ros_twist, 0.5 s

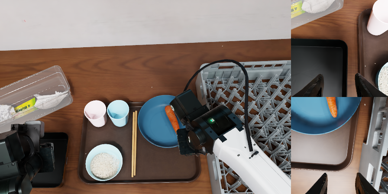R 245 -138 172, 21 -2 -98, 7 -100 4, 29. L 250 282 180, 66 1 -76, 2 -100 0, 34. Camera 2 -7 879, 50 0 -87, -4 -100 -2

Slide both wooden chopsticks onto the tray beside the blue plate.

right_twist: {linear: {x: -0.012, y: -0.031, z: 0.010}, angular: {x: 0.00, y: 0.01, z: 0.02}}
right_gripper: {position: 0.029}
left_twist: {linear: {x: 0.000, y: 0.000, z: 0.000}, angular: {x: 0.00, y: 0.00, z: 0.00}}
left_gripper: {position: 0.034}
